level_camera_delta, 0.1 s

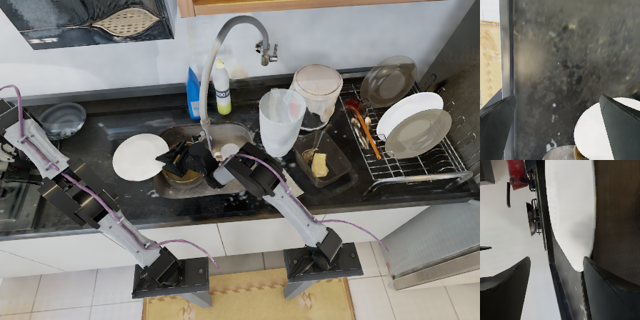R -308 875 531, -88 20 44, 18 98 -8, 54. L -584 713 399, -47 88 -10, -18 1 98, 86. Camera 1087, -2 85 52, 100 3 0

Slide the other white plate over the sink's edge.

R504529498496500496501 L505497496499501500501
